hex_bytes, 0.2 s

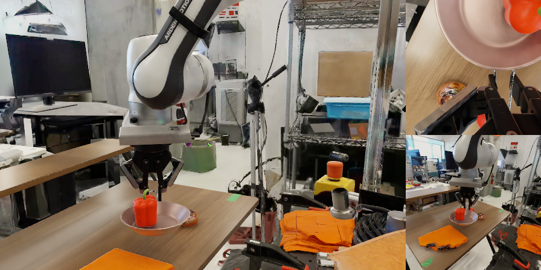R -109 304 770, 1 100 0, -99 1 -14, 23. Camera 398, 0 20 98, 100 0 0

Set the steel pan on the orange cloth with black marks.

8C08A5806800800800FF6
